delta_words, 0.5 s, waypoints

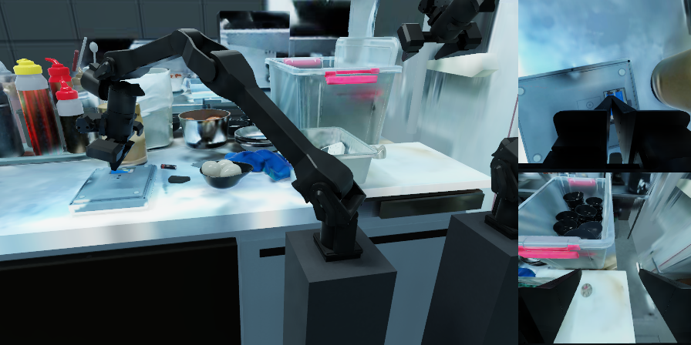R 403 54 887, -12 65 75, 98 -2 17, 86. L -344 286 750, -29 95 8, 1 -8 100, 0. Camera 335, 0 38 93, 100 1 0

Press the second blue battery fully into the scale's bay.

R right 0 tipaway 0 L right 4 down 13 tipaway 0
